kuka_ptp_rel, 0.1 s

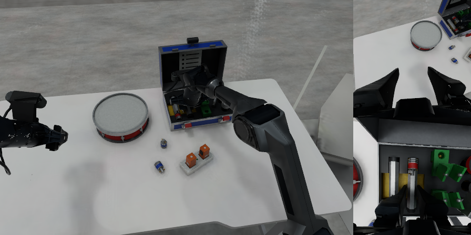R joints 23 137 -116 -9 56 21, 515 -105 49, 32 3 -95, 11 -99 0, 22. L joints 5 67 -47 -18 41 30, 300 293 205, 57 -13 -82, -22 -98 0, 69. Camera -107 13 723, 65 -8 -76, -10 -99 2

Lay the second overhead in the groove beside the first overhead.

R: PTP_REL {A1 0.00, A2 -0.05, A3 0.06, A4 -0.01, A5 -0.03, A6 -0.02}
R: GRIP(0.0)
L: GRIP(70.0)
